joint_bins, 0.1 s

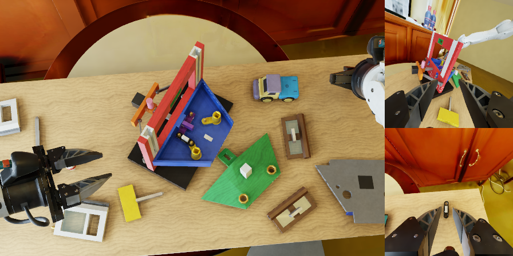R joints -65 -48 38 -58 73 23 -17, 471 -371 99, 50 -8 -86, -14 -99 1, 23. L joints 80 -44 -44 -59 -51 -20 -67, 314 151 213, 20 -95 -22, -90 -27 35, 43. Camera 110 14 1064, 29 -4 -96, -12 -99 0

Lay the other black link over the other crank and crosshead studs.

130 125 127 133 127 127 130 75 128 128 128 128 128 128 128 139
